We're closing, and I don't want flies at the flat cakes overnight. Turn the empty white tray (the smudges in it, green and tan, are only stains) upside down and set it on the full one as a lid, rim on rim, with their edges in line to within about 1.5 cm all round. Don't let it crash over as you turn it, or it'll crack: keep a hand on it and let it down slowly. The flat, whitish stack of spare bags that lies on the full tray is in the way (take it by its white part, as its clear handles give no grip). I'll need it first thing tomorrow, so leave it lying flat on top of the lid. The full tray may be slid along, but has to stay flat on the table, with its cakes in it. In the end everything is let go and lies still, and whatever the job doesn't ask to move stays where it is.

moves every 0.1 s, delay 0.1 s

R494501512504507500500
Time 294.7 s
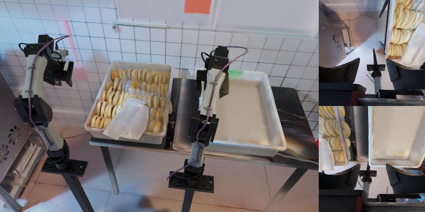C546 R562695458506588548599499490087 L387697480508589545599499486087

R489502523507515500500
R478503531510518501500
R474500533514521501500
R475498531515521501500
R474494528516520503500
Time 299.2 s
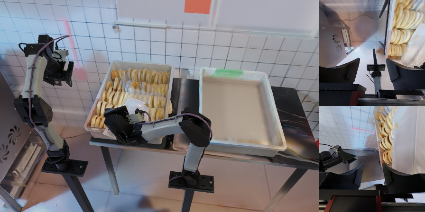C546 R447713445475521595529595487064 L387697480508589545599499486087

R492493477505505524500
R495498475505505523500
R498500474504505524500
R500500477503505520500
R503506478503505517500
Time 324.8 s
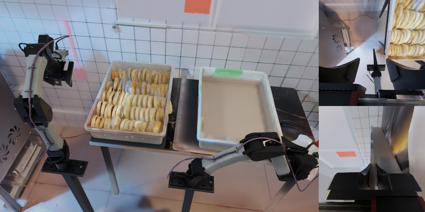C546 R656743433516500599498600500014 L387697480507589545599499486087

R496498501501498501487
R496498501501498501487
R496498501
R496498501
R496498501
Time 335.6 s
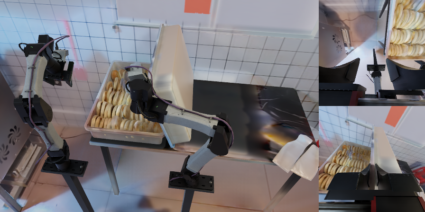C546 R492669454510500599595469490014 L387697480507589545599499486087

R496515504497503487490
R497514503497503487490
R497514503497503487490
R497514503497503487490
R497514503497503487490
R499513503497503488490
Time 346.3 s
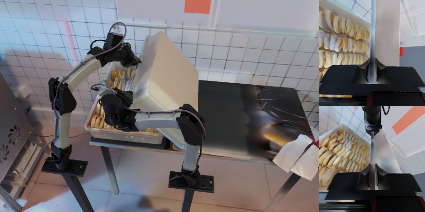C546 R470688457512501599573433491014 L478690515552549570573432493014

L502504497
L502504497
L501504497
L501503497
L501503497
L502503497
L502503497
L501503497
R499499500500500502530 L501502499
R499499500500500501530 L500500500
R501501500500501501524 L500498501
R506508499499503498500 L500493506
R498507495497500495500 L499491510503498499490
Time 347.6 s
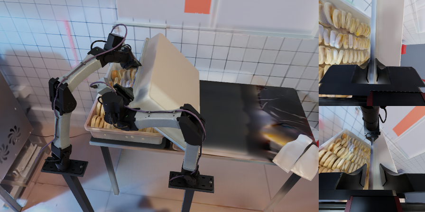C546 R468685457509500600577437493042 L478692512553554566575434495014

R488502490497496494500 L499490511504498499490
R491486491498495502500 L499488512505498499490
R495474493499494510500 L500488512505498498490
R499479495499496510500 L499489512505498499490
R511476498499496513500 L499489512505498498490
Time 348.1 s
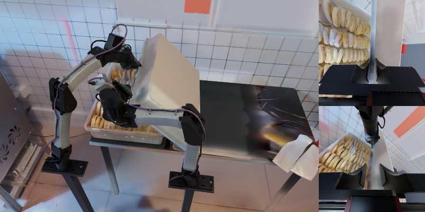C546 R465679456505501600580440497043 L479693512553555564575434495014

R520473501499497516500 L499490511505498498490
R521474503499497515500 L498490511505498498490
R527477512498498517500 L499488511506499497490
R529484519497498517500 L501486511506501495490
R527491521497497515500 L502484510506502494490
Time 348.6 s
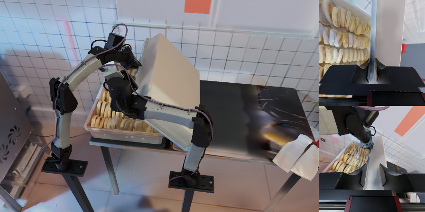C546 R472667458500500600591459500043 L479693512553555564575434495014

R528494521497496515500 L499482511507502492490
R528495521496495516500 L497479513508501490490
R526497519496496515500 L496478513509501489490
R529498517496497515500 L493478512509500488490
R530499515497498514500 L491476508509499488490
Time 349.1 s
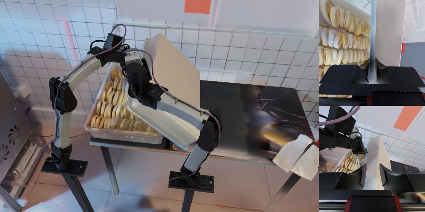C546 R485662469499502600598478501043 L478695514556554562573432494014

R534499515497499514500 L490473505509499488490
R537499513497500515500 L489472503509498488490
R537502511497500515500 L488472503509498487490
R536505509497499514500 L486472504509498487490
R536507506497499514500 L484471504508498488490
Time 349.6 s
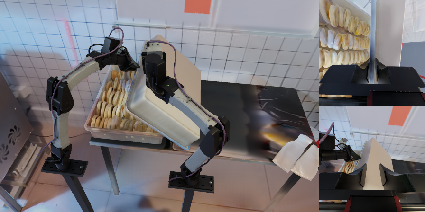C546 R501658477501501600600496499043 L476699515560551562569428493014

R536510505496499515500 L482470504508497488490
R534513504496499515500 L480470504509496488490
R534515503496500515500 L478470503509496488490
R534516502496500516500 L476470504508496489490
R535515502497501517500 L475470504508495489490
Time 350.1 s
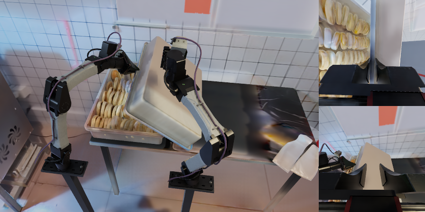C546 R520655479506499600599515494043 L475702515564548560564423493014

R536514502498502518500 L475471504508495490490
R535514501499502518500 L474472504508495490490
R535514502500503518500 L473472505508495490490
R521514501499501514500 L475470504508494491490
R521512501501502514500 L474471504508494492490
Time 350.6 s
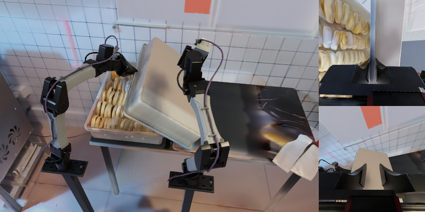C546 R537656480514499599594531487043 L473705515567545559559420494014

R526511502502503515500 L473472505508494492490
R538510502504506516500 L472473505508494491490
R529506501504505514500 L473472505508494492490
R526505501505504513500 L473473505508494493490
R529505500506504513500 L472474505508493493490
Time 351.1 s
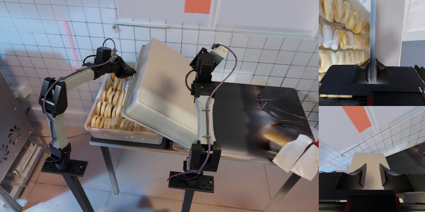C546 R552659481523500597587545480043 L471707515570542559555417494014

R539507500507507514500 L471476505508493492490
R529507500506505512500 L471474506508493493490
R526506500506504511500 L472476507508493493490
R530507499507505511500 L471477507508493493490
R540510498507508512500 L470479507508493493490
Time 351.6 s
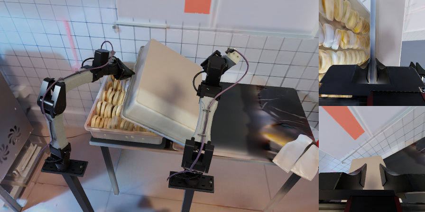C546 R566661480532498595579556475043 L469709515571539558551414494014

R530510500506506511500 L471477507508493494490
R528510500506505510500 L471478507508493494490
R532512499506505510500 L471480508508493494490
R542517498505507512500 L470481508508492494490
R532517501504505510500 L471480508508492495490
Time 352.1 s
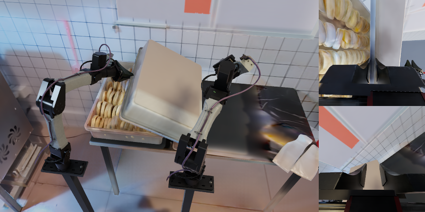C546 R581663477542495591570565471043 L467712515573536558547412495014

R530517500505504510500 L471481508508492496490
R532518497505505510500 L470483509508492496490
R541520493506507511500 L469485509507492495490
R531517497505505509500 L470484509507492496490
R529519496505505509500 L470485509507492496490
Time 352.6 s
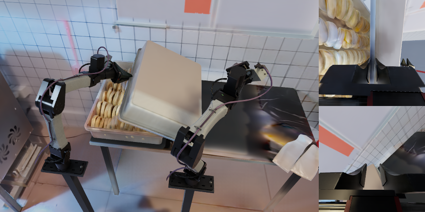C546 R594666474550495586563571468043 L466713515574534558544410495014

R531519494506505509500 L469487509507492496490
R539521489507507510500 L469489509507492496490
R530519493505505509500 L470487509507492497490
R528519492506505509505 L470489509507492497490
R530519488507505509505 L469491509507492498490
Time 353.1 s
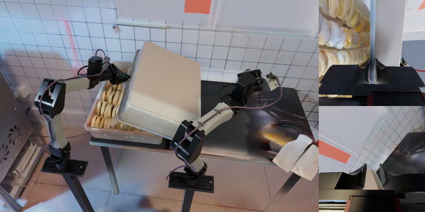C546 R608672469558495581553578467044 L463716515576531557540409495014

R538523483507507510500 L468494509507492497490
R529521489505505509500 L470492509506491498490
R526521489506504509500 L470493509506491499490
R526520485507504508500 L469495509506491499490
R534524478507506509500 L467498509505492499490
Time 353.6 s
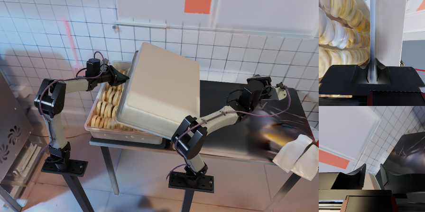C546 R619676463565494576545583468047 L461718515577529557538407496014

R526522485506504508500 L469496509505492500490
R523521486506503508500 L469496510505491500490
R523520482507503508500 L469498510505491500490
R530523475508505508500 L467501510505491500490
R523522482506504508500 L468499510505491501490
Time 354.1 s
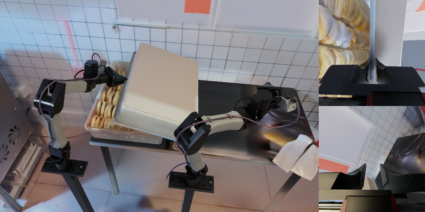C546 R630681454570494571538587470047 L458719515578528557536407496015

R521523483507503508500 L468501511504490502490
R521521480507503507500 L468503511503489502490
R527525471508505508500 L466506512502489502490
R528529468508505509505 L468505512502489502490
R525529469509504509505 L471503511503489502490
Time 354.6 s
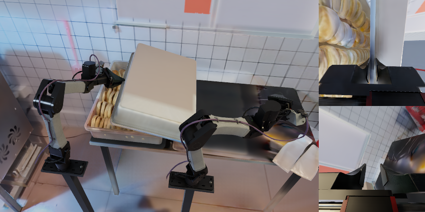C546 R640687443576494565531591473048 L455721515578527557535407497015

R524528469509503508500 L474502511503489502490
R522527469509503508500 L475501510503489502490
R521527468509503508500 L476500510503490502490
R519528468509502507500 L476500510503490502490
R518529468509502507500 L478498510503490502490
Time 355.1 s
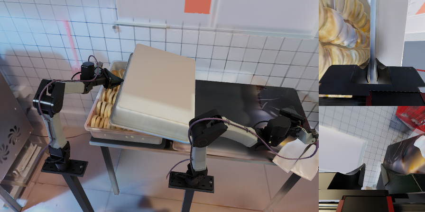C546 R650695429580494560523595478051 L453723515577528558536407497015

R517531468509501507500 L484495509503491502490
R515531468509501507500 L491493508503493502490
R515533469509500507500 L496493506502496501490
R514535470508499507500 L499494504
R514536470508498507500 L500495502
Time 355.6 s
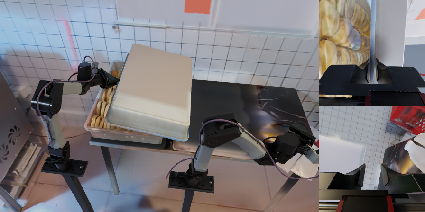C546 R658704415582494556517597485051 L448723517572528563539408498016

R513536473507497506505 L501495502
R514534474507497504505 L501495501
R515531476506497503500 L501495501
R511519483505497501500 L502495500
R509520483504498501500 L502495500
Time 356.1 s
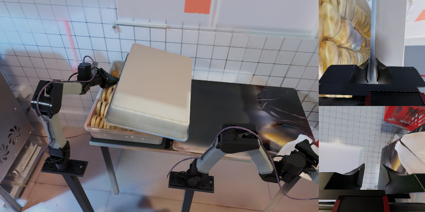C546 R663719403582497558510599491056 L447723518571529564539408498016

R509524482505498501500 L502495500
R512534477505499503500 L502495500
R510531481505500504500 L502496500
R508532483505500504500 L502496500
R507531484504500502500 L502496500
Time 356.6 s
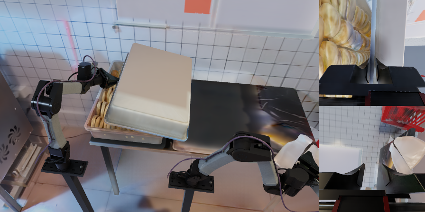C546 R667729396581496559509599494056 L447723518571529564539408498016

R509539480504501503500 L502497500
R506535483504501504500 L502497500
R505536486504502504500 L502497500
R506537488504502503500 L502497500
R507544487504502503500 L502497500
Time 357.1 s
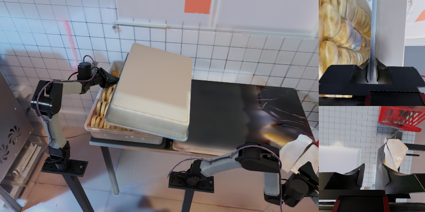C546 R669741390581496559508600495056 L447723518571529564539408499016

R505540488504502504500 L502497500
R504539492504503505500 L501497500
R504535496504503504500 L501498500
R504536498504503504500 L501498499
R503537498504503505500 L501498499
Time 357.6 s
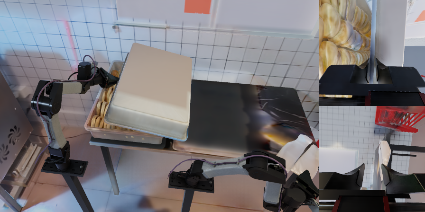C546 R671754387581497558507600496056 L447722518571529565539408499016

R502529499504503505500 L501498499
R502523500504502505500 L501498499
R502521500504502505500 L501498499
R502522500504502506500 L501498499
R501524501504502507500
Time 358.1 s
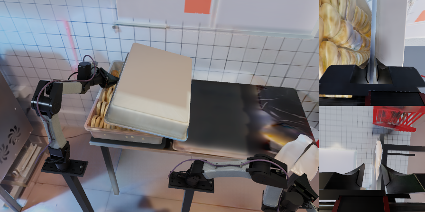C546 R671760387581497558506600497056 L447722518571529565539408499016

R500524501504502507500
R500524501504502507500
R500525501505503508500
R500524501505502507500
R500520500504503507500
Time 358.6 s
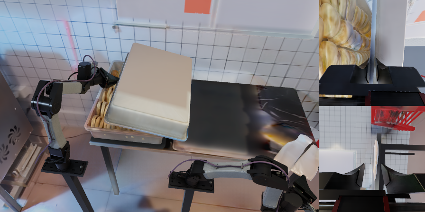C546 R671764387582499558503600498056 L447722518571529565539408499016

R500517500504503506500
R500514500504503506500
R500514500504503506500
R500514500504503505500
R500514500504503505500
R500511500503502504500
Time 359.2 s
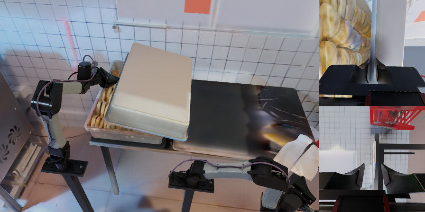C546 R671767387582500557501600499056 L447722518571529565538408499016

R500505501
hold
hold
R500500502
R499500502
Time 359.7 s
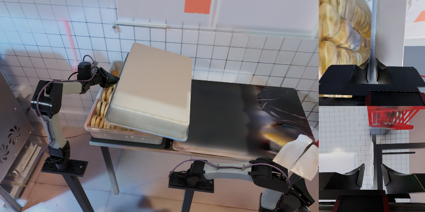C546 R671769387583501555498600501056 L447722518571529565538408499016

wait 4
R509503505500502502500 L498500499501501499490
R519505509501504505500 L495499498501502499490
R528505516501503504500 L490499498
R534504519501502504500 L484501499499502499490
R530503515500501503500 L480502500499502499490
R523504510500501503500 L478502500
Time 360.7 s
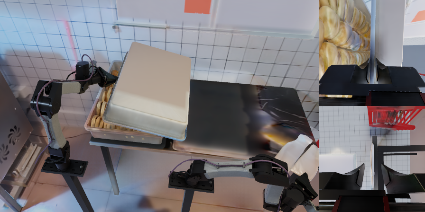C546 R679768394583501556498600501056 L445721519572526564536407497015

R517504504 L478502501500502499490
R514504502500501502500 L479503501500502499490
R510504501 L481505501500501498490
R508503501 L483506502
R507503500 L487508501
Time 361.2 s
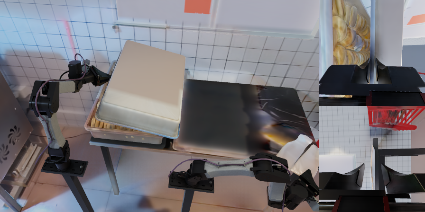C546 R683768397583501556498600501056 L436719520573523564533406496015

R506502499 L492510500
R506502498500501501460 L493512500498501500490
R505502498500501501460 L494514501
R505502498500500501461 L492515502497500500490
R505501498500500501483 L492517503497499500490
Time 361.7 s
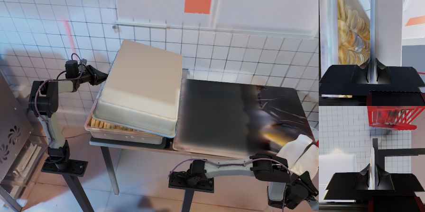C546 R684768397583501556498600501017 L433718521573522565532405496015

R504503498500500501494 L492518503497499501490
R501503499 L494518503497499501490
R501502499 L496518502497499501490
R500502499 L497518502497499501490
R500502499 L497518502497499501490
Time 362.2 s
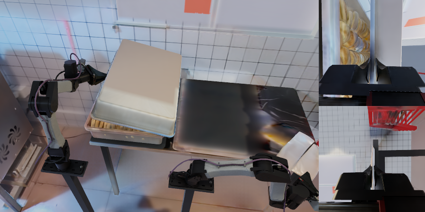C546 R685768397583501556499600501004 L431718521573522565532405496015

R500502499 L497518502497499501490
R500502499 L498518502497500501490
R499502500 L498516502497500501490
R499502500 L499515501497500501490
R499502500 L500512500497499502490
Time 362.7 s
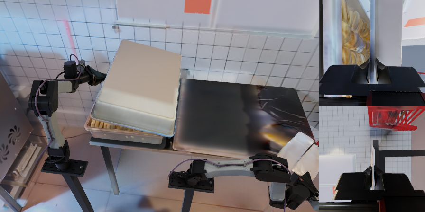C546 R685768397583501556498600501004 L431719522573521565531405496015

R499502500 L500510500497499502490
R499502500 L500509499497500502490
R499502500 L500508499497500502490
R499502500 L501508499497500502490
R499502500 L500507499
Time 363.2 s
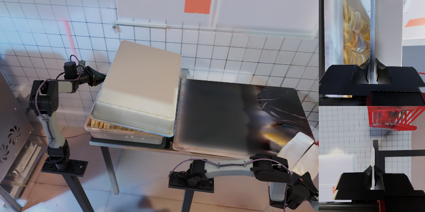C546 R685768397583501556498600501004 L430721522573522565531405497015

R499502500 L501506499
R499502500 L501504499
R499502500 L501502499
R499502500 L502501499
R499502500 L502499499
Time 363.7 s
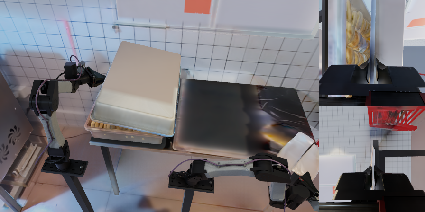C546 R685768397583501556498600501004 L430722522572524565533406498016

R499502500 L502499499
R499502500 L502498499
R499502500 L502497499
R499502500 L502497499
R499502500 L502497500
R499502500 L502497500
R499502500 L501496501502501498490
R499502500 L500494502504502497490
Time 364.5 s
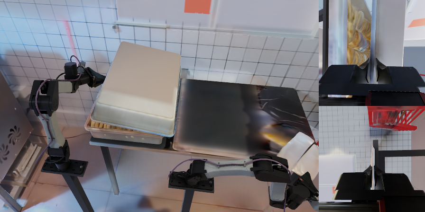C546 R685768397583501556498600501004 L430723522572525565533406499016

L498496502505502495490
L496498503505502492490
R499502500 L492501502505502491490
L489503500505502491490
L486503499504502491490
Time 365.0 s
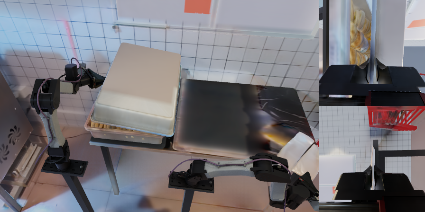C546 R685768397583501556498600501004 L430726523573523564530405499016

L483503498503502492490
L481501498503501492490
L480501497503501493490
L479500497503501493490
L479499498503501493490
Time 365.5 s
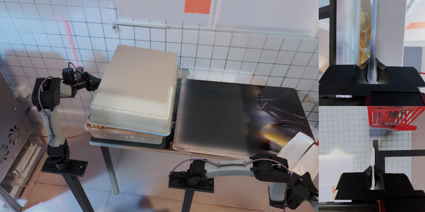C546 R685768397583501556498600501004 L425731524575519564525403500016

L479497498503501493490
L479496497503501493490
L480494498504501493490
L480492499505501493490
L483494499506500492490
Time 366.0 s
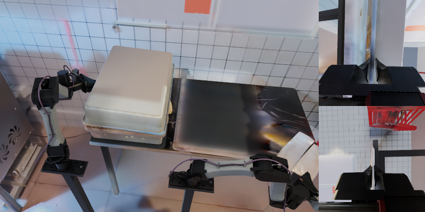C546 R685768397583501556498600501004 L417734525575516564520402502016

L486495499507500492490
L491497498506500492490
L495498496505500493490
L496497495505500494490
L496496495504500495490
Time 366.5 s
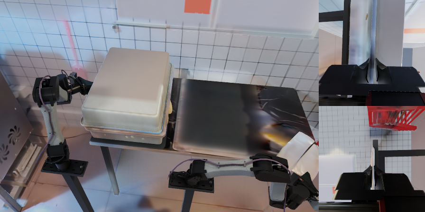C546 R685768397583501556498600501004 L414739526575512565514401502016

L497496494503500495490
L497499494502500496490
L497502493501501497490
L497505493500501497490
L497505493
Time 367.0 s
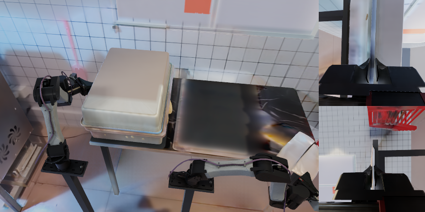C546 R685768397583501556498600501004 L413739526575509565511401502015

L497505493
L497505493
L497505493
L497505493
L497505493
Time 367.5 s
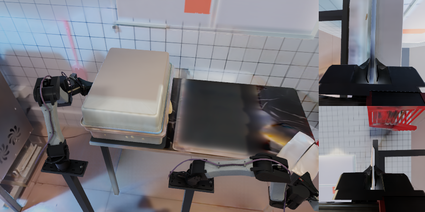C546 R685768397583501556498600501004 L413740526575508565510400501015

L498505494
L499505496
L500504497
L500504497
L500504497
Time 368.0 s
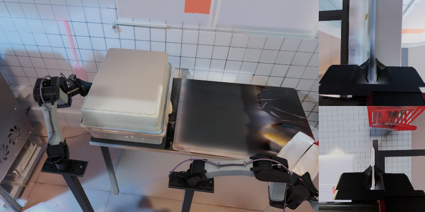C546 R685768397583501556498600501004 L413740526575506566508400501015

L501504498
L501504498
L501504498
L501504498
L501504498
L501504498
L501504498
L501504498
L501503498498501501514
L501503497498502501509
L496502497498502501507
L493497499499502500500
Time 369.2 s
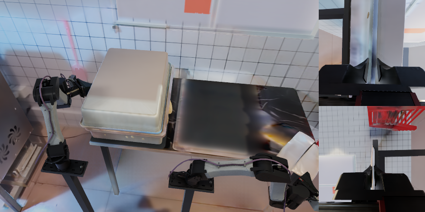C546 R685768397583501556498600501004 L412741524576508565509400502025

L486496502
L481496504499500499500
L477494512499495498500
L476492520500491498500
L480491531501486496532
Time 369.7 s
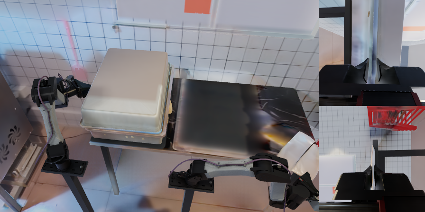C546 R685768397583501556498600501004 L407742523578508563508400503024

L487482540505483495533
L493476546507481495540
L495472549509479495531
L501470547510481495522
L504470545511483495506
